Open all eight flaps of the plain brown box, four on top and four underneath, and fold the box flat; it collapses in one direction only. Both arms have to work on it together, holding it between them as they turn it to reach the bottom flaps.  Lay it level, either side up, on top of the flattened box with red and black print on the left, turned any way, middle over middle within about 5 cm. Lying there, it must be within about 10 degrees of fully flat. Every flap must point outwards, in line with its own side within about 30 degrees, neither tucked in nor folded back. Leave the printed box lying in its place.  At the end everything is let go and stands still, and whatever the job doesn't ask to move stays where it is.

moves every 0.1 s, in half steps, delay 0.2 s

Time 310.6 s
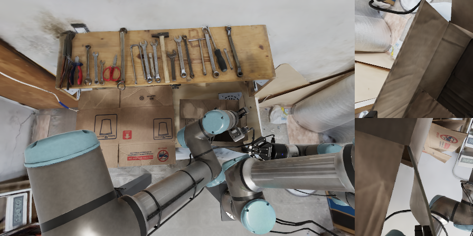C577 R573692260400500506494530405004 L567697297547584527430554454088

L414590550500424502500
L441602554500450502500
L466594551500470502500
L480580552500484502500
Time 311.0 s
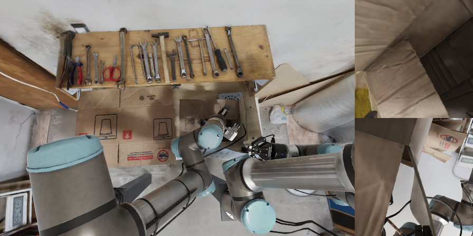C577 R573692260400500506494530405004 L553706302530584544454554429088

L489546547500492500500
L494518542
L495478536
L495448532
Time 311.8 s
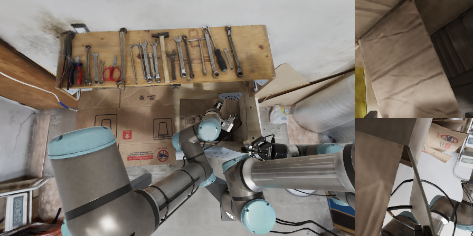C577 R573692260400500506494530405004 L549711312526585547461553425088

L497408562504562499500
L496424556504580501500
L495440548499590504500
L494454542497596508500
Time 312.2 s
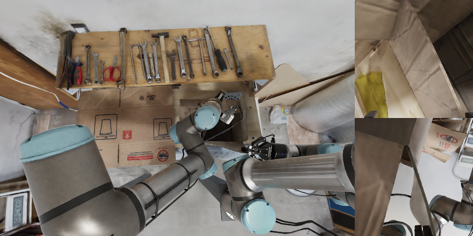C577 R573692260400500506494530405004 L549699319532584544451554432088

L491470535505594519500
L489482533514592528500
L486496528525586538500
L486504526536582544500
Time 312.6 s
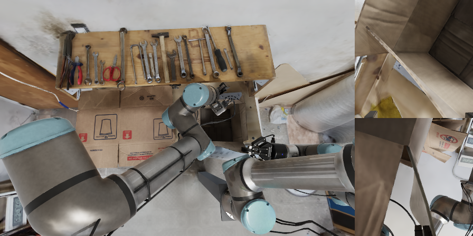C577 R573692260400500506494530405004 L549693324543585529427552456088

L487508522534570542500
L487508518533558535500
L488510498514538539500
L487512480500522542500
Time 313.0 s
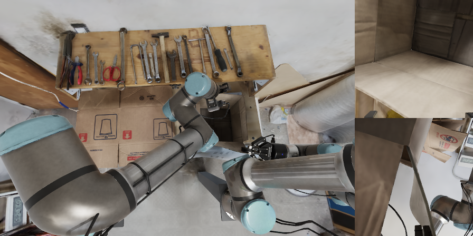C577 R573692260400500506494530405004 L548693327539588525411543486088

L481518453481506558500
L476522432469498572500
L472524417461492581500
L469524410458490587500
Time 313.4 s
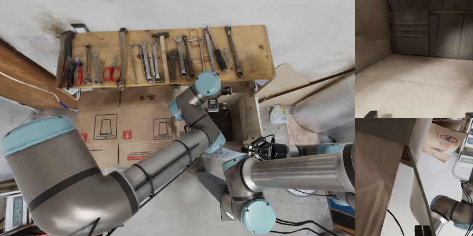C577 R573692260400500506494530405004 L546695325525594523403525502088

L472518419464490577500
L474514431470492566500
L481508453479494545500
L488504470488496528500
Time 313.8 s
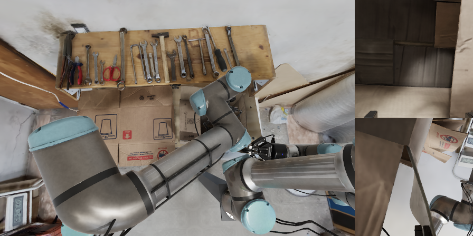C577 R573692260400500506494530405004 L544698315491599507400491497088

L492502485494498515500
L495500491497500508500
L496500497
hold
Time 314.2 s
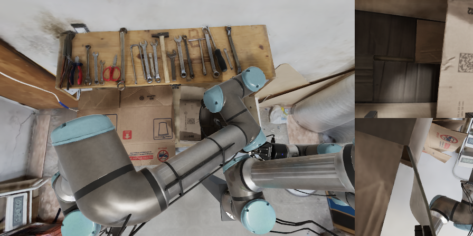C577 R573692260400500506494530405004 L542699311477597500403477496088

hold
hold
hold
hold
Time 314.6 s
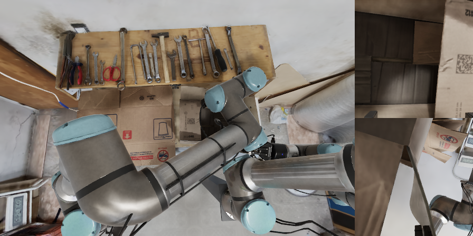C577 R573692260400500506494530405004 L542699311475597500403475496088

L477510505500500516500
L452518511499498530500
L418530518498498552500
L391540524497498570500
L384554521498498566500
